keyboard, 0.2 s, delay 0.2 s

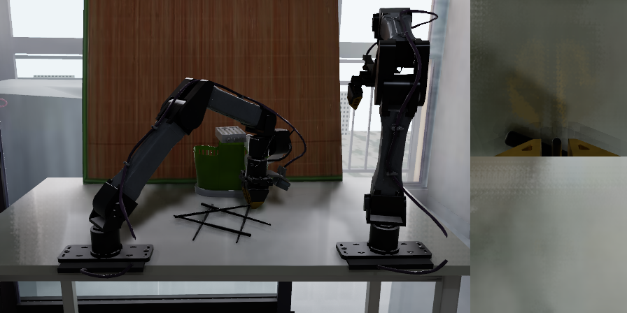R 371 187 1228, -3 90 44, 100 2 2, 93. L 50 463 1221, -8 100 -4, 36 -1 -93, 10. Camera 483, 0 26 97, 100 0 0

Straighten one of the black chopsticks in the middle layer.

L> a3 r20 s5 e2 z18
